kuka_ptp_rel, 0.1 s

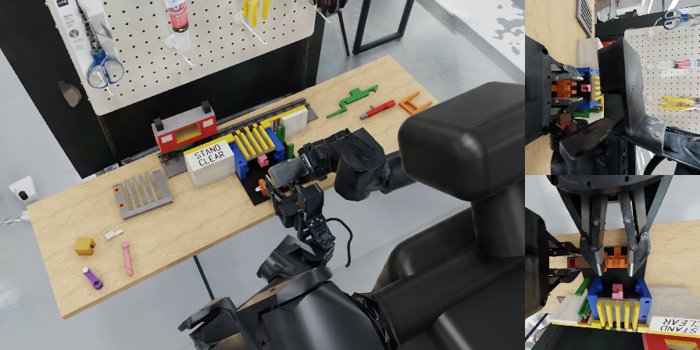R joints -44 -20 83 -100 40 78 57, 465 -62 141, 44 -3 -90, 90 1 44, 22. L joints -20 21 -77 -81 30 -21 64, 455 27 166, 100 0 -7, 0 -100 0, 36. Camera -75 335 1080, 50 -26 -83, -45 -89 0

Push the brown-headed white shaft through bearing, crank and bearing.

R: PTP_REL {A1 0.02, A2 0.18, A3 -0.03, A4 0.09, A5 -0.02, A6 0.02, A7 -0.03}
R: GRIP(0.0)
L: GRIP(36.8)
